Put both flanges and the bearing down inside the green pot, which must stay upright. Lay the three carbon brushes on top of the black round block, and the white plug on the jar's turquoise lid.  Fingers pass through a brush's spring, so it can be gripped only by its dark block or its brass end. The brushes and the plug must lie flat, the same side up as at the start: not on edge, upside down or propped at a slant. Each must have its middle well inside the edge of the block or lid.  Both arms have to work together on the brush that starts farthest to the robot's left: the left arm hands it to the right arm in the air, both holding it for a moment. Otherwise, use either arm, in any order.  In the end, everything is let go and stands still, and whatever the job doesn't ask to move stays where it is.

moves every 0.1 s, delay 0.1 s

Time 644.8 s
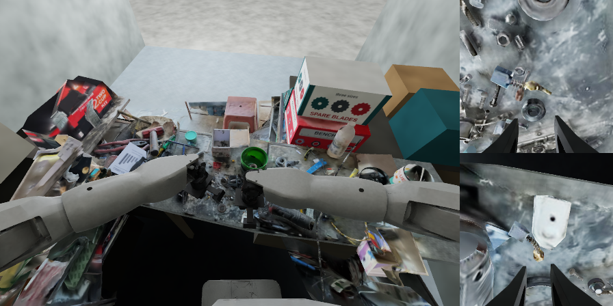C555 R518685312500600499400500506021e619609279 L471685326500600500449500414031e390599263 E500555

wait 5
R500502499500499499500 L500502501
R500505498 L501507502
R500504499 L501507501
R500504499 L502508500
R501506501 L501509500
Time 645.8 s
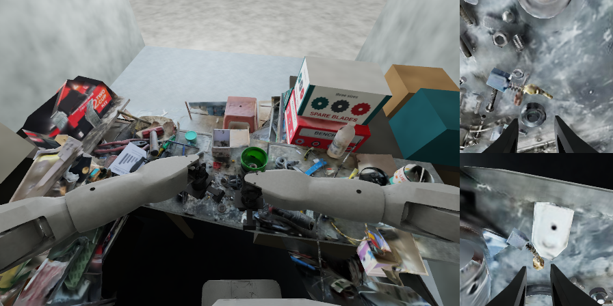C555 R518688312501600499400501505021e618610278 L471688327500600499449499414031e391600263 E500555

R500505500e499506494 L501509501
R500505499e499507493 L501508500
R499506498 L502508500
R500503499 L501506501
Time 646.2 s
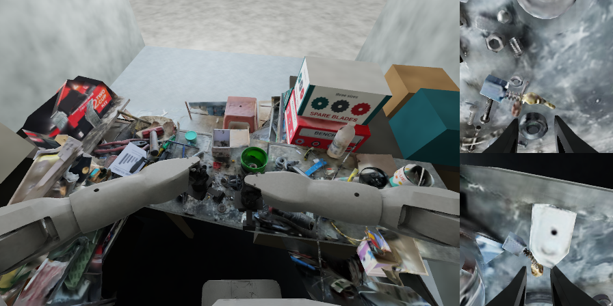C555 R518690312501600499400501505021e617611277 L471691327499600499449499414031e392601263 E500555

R501500500 L501504500
L501502500
L501501500
R501500500500500500495 L501501500502499499495
R501500501500500500495 L501500500502499499495
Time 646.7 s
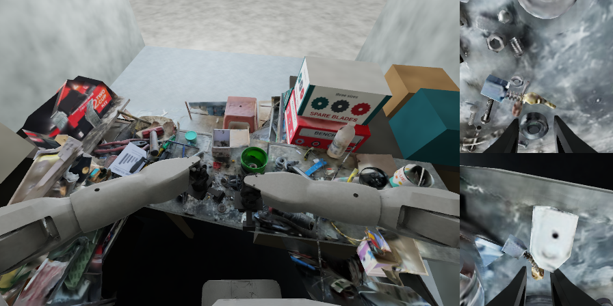C555 R518690312501600499400501505019e617612277 L471691327500600499449499414028e392601263 E500555

R500499500500500500492 L500500499501500499492
R500499500500500501493 L500501499500500500492
R499499500500501501494 L501501499500500500492
R498500500500501501495 L501500499500500500492
